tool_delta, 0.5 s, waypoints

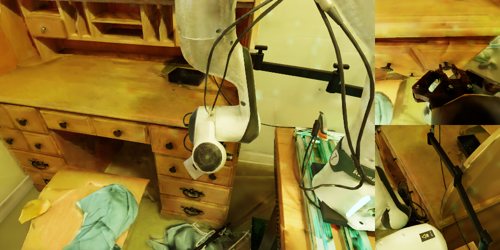R 104 616 614, 16 68 71, 97 0 -22, 33. Camera 509, 0 61 79, 100 0 0

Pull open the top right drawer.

R422501420500499499467
